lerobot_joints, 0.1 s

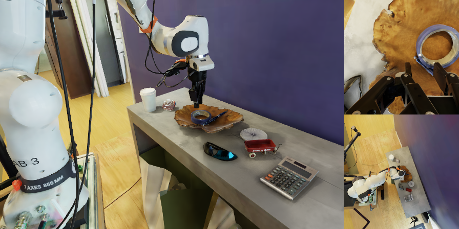R joints 36 20 -14 -119 10 141 63, 547 229 123, 2 3 -100, 72 69 3, 38. Camera 193 -520 501, 26 85 -45, 94 -34 -9
{"j1.pos": 35.5, "j2.pos": 20.1, "j3.pos": -13.6, "j4.pos": -119.4, "j5.pos": 9.8, "j6.pos": 140.7, "j7.pos": 62.6, "grip.pos": 43}

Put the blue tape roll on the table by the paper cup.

{"j1.pos": 36.2, "j2.pos": 22.9, "j3.pos": -13.9, "j4.pos": -115.8, "j5.pos": 8.4, "j6.pos": 138.2, "j7.pos": 64.6, "grip.pos": 43}
